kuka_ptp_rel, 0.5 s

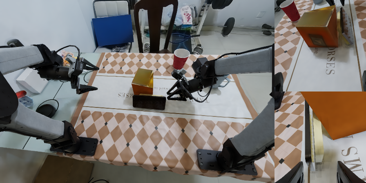R joints 13 102 55 -40 -60 -60, 250 -103 75, -18 85 -50, 91 -5 -41, 41. L joints 20 84 56 -71 65 117, 252 239 170, 24 -88 -42, -96 -14 -26, 97. Camera -79 -3 552, 58 10 -81, 11 -99 -5

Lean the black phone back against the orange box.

R: PTP_REL {A1 -3.89, A2 0.77, A3 3.85, A4 -9.96, A5 0.67, A6 -8.39}
R: GRIP(42.1)
L: GRIP(98.2)
